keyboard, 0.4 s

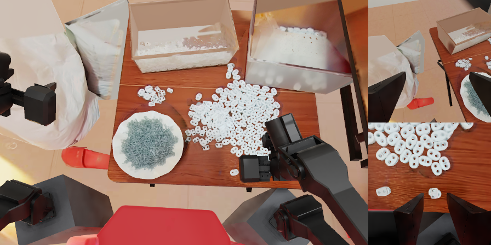R 226 730 147, 0 99 17, 100 -1 2, 30. L -289 494 271, 22 65 72, 95 3 -31, 86. Camera 774, 1 94 35, 100 -1 0

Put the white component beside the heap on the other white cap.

R> r19
